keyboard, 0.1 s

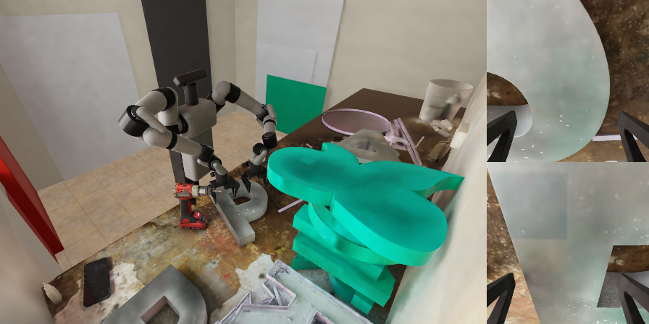R -85 747 798, 8 98 -18, 89 1 45, 89. L 66 741 867, 7 99 -15, 89 1 46, 89. Camera 804, 0 56 83, 100 0 0

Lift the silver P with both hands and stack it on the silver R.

R> f3 s1 L> f2 s1
